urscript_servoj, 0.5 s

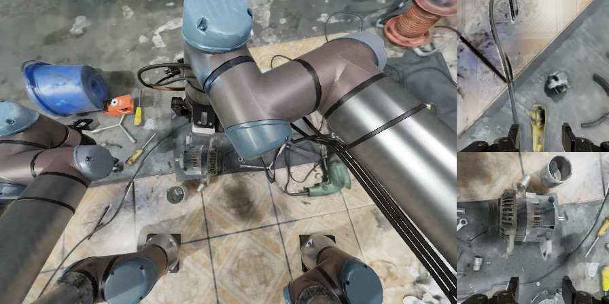R joints 118 -79 86 -107 -78 30, 458 131 308, 7 26 -96, 0 97 26, 51. L joints 96 -94 124 -116 -87 42, 376 508 141, -6 3 -100, 58 82 -1, 50. Camera 258 40 739, 23 1 -97, 0 -100 -1
servoj([2.0508, -1.3796, 1.5044, -1.8730, -1.3652, 0.5219]) # right
rq_move(108) # right
servoj([1.6814, -1.6475, 2.1582, -2.0234, -1.5207, 0.7328]) # left
rq_move(110) # left

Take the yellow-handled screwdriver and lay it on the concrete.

servoj([1.6814, -1.6500, 2.1553, -2.0203, -1.5207, 0.7328]) # left
rq_move(109) # left
